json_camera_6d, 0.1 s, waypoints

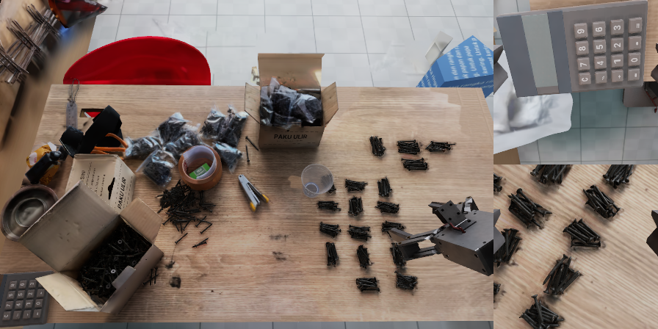R 315 106 632, -13 -1 99, 85 -51 11, 82. L -492 208 597, -2 41 91, 100 3 1, 83. Camera 757, 1 -40 -91
{"right": {"position": [0.315, 0.106, 0.632], "rotation": [-0.503, -0.861, -0.075, 0.855, -0.508, 0.105], "gripper": 0.082}, "left": {"position": [-0.492, 0.208, 0.597], "rotation": [0.021, -0.911, 0.411, 1.000, 0.027, 0.008], "gripper": 0.083}}

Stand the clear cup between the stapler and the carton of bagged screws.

{"right": {"position": [0.185, 0.020, 0.665], "rotation": [-0.345, -0.911, -0.226, 0.905, -0.386, 0.178], "gripper": 0.082}, "left": {"position": [-0.492, 0.208, 0.597], "rotation": [0.020, -0.911, 0.411, 1.000, 0.026, 0.008], "gripper": 0.083}}
